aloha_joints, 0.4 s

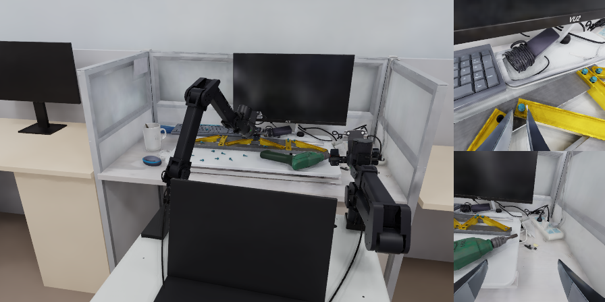R joints 6 2 2 -4 5 -6, 243 -293 111, 99 2 -11, 3 -99 11, 88. L joints -22 116 69 18 0 -4, 517 90 40, 79 -33 -51, -34 -94 8, 17. Camera -964 -97 593, 90 20 -39, 22 -98 1
[-0.391, 2.018, 1.212, 0.311, 0.003, -0.074, 0.19, 0.108, 0.034, 0.032, -0.078, 0.079, -0.104, 1.00]

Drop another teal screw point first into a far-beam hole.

[-0.371, 1.831, 1.163, 0.014, 0.059, -0.282, 0.25, 0.108, 0.034, 0.032, -0.078, 0.079, -0.104, 1.00]
